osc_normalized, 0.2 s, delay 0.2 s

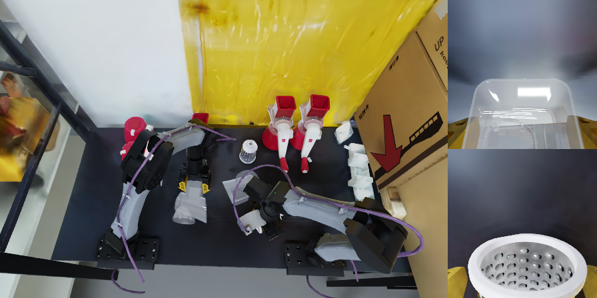R 102 -136 33, -11 11 -99, 87 49 -4, 80. L 213 103 33, -59 1 -81, -6 -100 3, 59. Camera -104 3 969, 46 0 -89, 3 -100 2

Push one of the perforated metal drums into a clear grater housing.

[-0.013, 0.026, -0.010, -0.053, -0.015, 0.023, -0.72, 0.000, 0.000, 0.000, 0.000, 0.000, 0.000, 0.58]
